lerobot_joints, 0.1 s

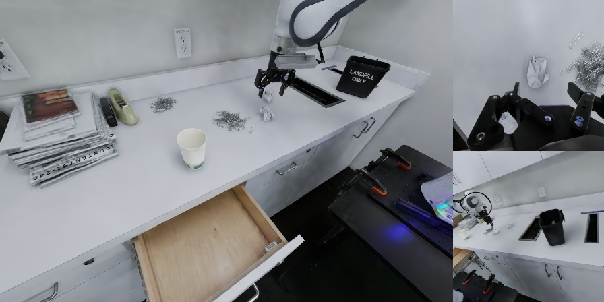R joints 16 26 0 -108 0 136 35, 183 -610 102, 0 0 -100, 94 -33 0, 88. Camera 731 -171 448, -44 -56 -70, -82 57 6
{"j1.pos": 16.5, "j2.pos": 26.5, "j3.pos": 0.3, "j4.pos": -108.2, "j5.pos": 0.2, "j6.pos": 135.7, "j7.pos": 34.8, "grip.pos": 100}

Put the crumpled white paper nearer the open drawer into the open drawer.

{"j1.pos": 16.3, "j2.pos": 28.9, "j3.pos": 0.2, "j4.pos": -108.5, "j5.pos": 0.2, "j6.pos": 138.3, "j7.pos": 34.6, "grip.pos": 100}
